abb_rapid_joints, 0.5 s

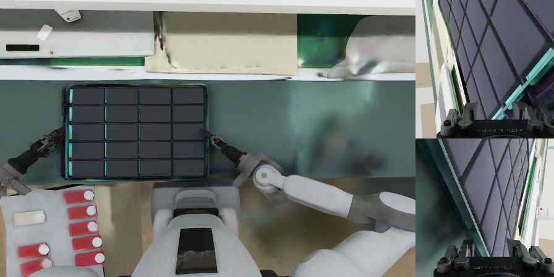R joints -35 29 -66 113 -46 -17 13, 337 -33 48, 57 72 -39, 24 31 92, 45. L joints 56 -3 52 -69 42 -25 -61, 345 492 47, 67 -61 -42, -31 29 -91, 50. Camera 291 0 950, 3 -5 -100, -1 -100 5
T_ROB_R: MoveAbsJ [-35.2,29.5,-66.0,112.5,-46.5,-17.4,13.2], vmax, fine, tool0;
T_ROB_R: g_MoveTo 44.8;
T_ROB_L: MoveAbsJ [55.8,-3.2,52.4,-68.8,42.0,-25.5,-60.8], vmax, fine, tool0;
T_ROB_L: g_MoveTo 49.7;

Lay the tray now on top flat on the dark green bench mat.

T_ROB_R: MoveAbsJ [-41.1,33.8,-64.2,103.8,-53.9,-19.6,26.5], vmax, fine, tool0;
T_ROB_R: g_MoveTo 42.4;
T_ROB_L: MoveAbsJ [55.9,-3.2,52.3,-69.0,42.0,-25.5,-60.8], vmax, fine, tool0;
T_ROB_L: g_MoveTo 50.0;
